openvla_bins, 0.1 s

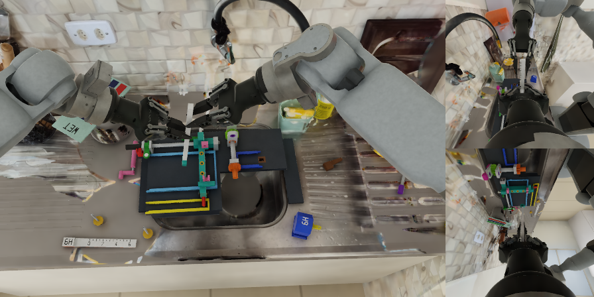R -64 -59 706, -80 29 53, 1 88 -47, 25. L -75 -32 749, 79 27 56, 4 88 -48, 14. Camera 952, 0 -48 -88

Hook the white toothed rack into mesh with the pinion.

127 128 128 128 128 128 63 128 128 128 128 128 128 0
